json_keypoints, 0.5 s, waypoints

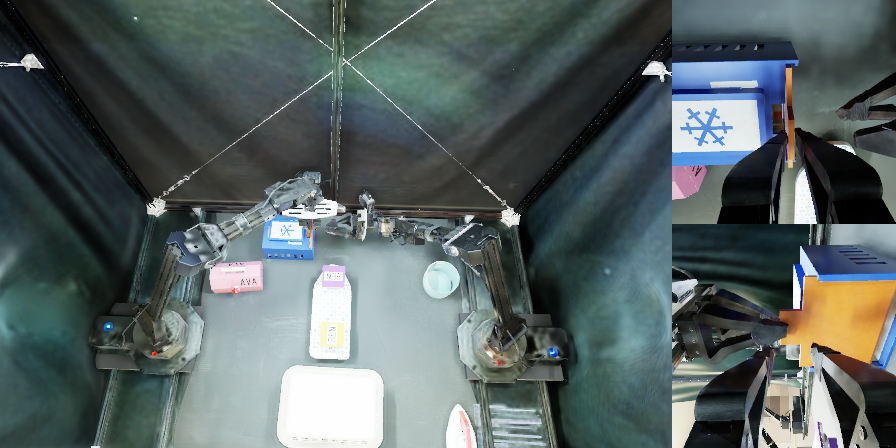R 318 13 112, -3 100 1, 0 1 -100, 27. L 311 68 125, 1 -1 -100, 2 -100 1, 4. Camera -220 6 1255, 43 -1 -90, 2 -100 2
{"right": {"points": [321.7, -107.2, 111.6, 317.8, 12.6, 135.5, 317.8, 12.8, 88.9]}, "left": {"points": [310.4, 69.0, 244.9, 311.5, 55.7, 125.0, 311.2, 79.9, 124.7]}}

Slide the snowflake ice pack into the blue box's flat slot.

{"right": {"points": [321.5, -107.3, 111.4, 317.6, 12.5, 135.1, 317.7, 12.8, 89.1]}, "left": {"points": [315.8, 74.8, 327.2, 315.6, 65.3, 207.1, 315.1, 85.3, 207.2]}}
